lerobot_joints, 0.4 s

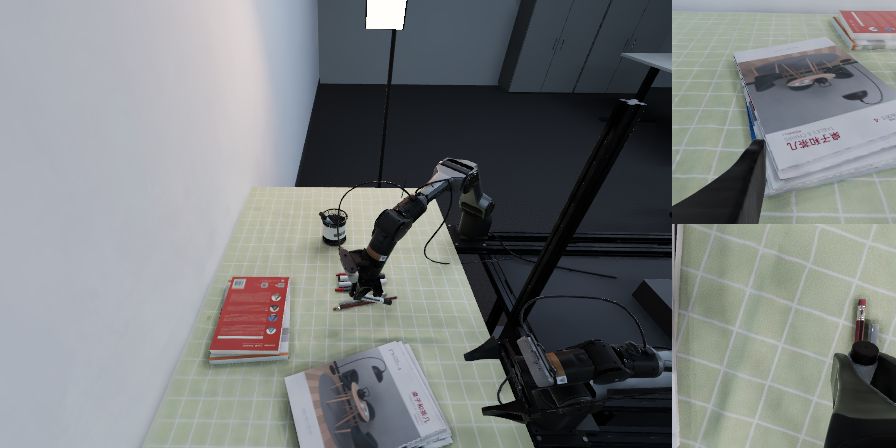R joints 45 127 -115 -10 60 25, 401 56 89, 32 11 -94, 34 -94 0, 14. L joints 3 1 1 -6 23 4, 169 301 125, 94 3 -33, 3 -100 0, 100. Camera 440 643 771, 2 -79 -61, -100 -3 1
{"right_j1.pos": 44.7, "right_j2.pos": 127.1, "right_j3.pos": -114.5, "right_j4.pos": -9.6, "right_j5.pos": 60.0, "right_j6.pos": 25.3, "right_grip.pos": 14, "left_j1.pos": 3.5, "left_j2.pos": 0.6, "left_j3.pos": 0.8, "left_j4.pos": -6.2, "left_j5.pos": 23.4, "left_j6.pos": 4.2, "left_grip.pos": 100}

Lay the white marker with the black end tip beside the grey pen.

{"right_j1.pos": 44.6, "right_j2.pos": 133.2, "right_j3.pos": -116.0, "right_j4.pos": -9.3, "right_j5.pos": 54.9, "right_j6.pos": 25.0, "right_grip.pos": 8, "left_j1.pos": 3.5, "left_j2.pos": 0.6, "left_j3.pos": 0.8, "left_j4.pos": -6.2, "left_j5.pos": 23.4, "left_j6.pos": 4.2, "left_grip.pos": 100}
